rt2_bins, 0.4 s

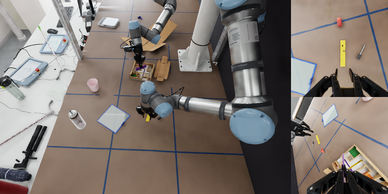R 444 181 96, -17 47 -87, 61 -64 -46, 4. L 383 598 57, 0 0 -100, -96 27 0, 43. Camera 372 1111 1020, 2 -57 -82, -100 -3 -1

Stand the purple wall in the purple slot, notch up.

0 121 122 114 84 103 189 255 128 128 128 128 128 127 129
